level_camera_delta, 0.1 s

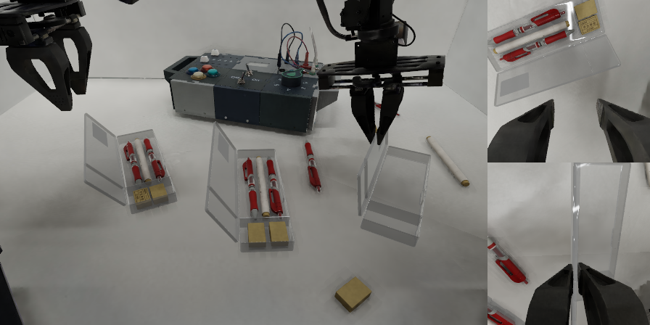R 195 223 371, 21 97 -10, 83 -24 -50, 4. L -221 139 349, 0 100 1, 4 1 -100, 40. Camera 312, 0 59 81, 100 0 0

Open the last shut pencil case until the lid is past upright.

R495512500489501487496 L500500500500500500499
